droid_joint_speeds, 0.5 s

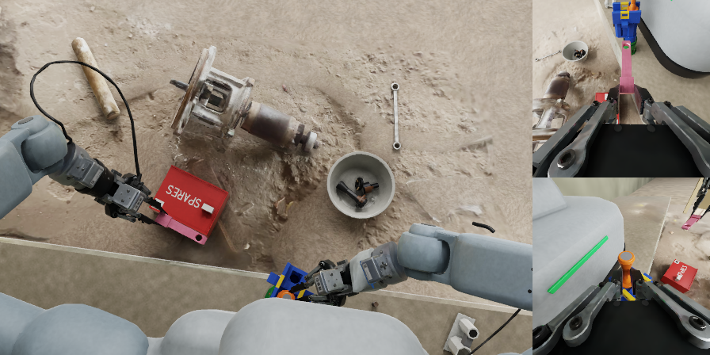R joints -8 39 -86 104 24 15 -30, 124 5 311, -37 77 -52, 90 43 -1, 14. L joints 11 -13 65 -89 -23 -30 57, 249 281 319, -23 -65 -73, -94 33 0, 24. Camera 100 44 1551, 21 3 -98, 14 -99 0

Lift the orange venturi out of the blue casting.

[0.11, -0.46, 0.01, 0.32, 0.09, -0.03, 0.04, 1.00, 0.00, 0.00, 0.00, 0.00, 0.00, 0.00, 0.00, 1.00]
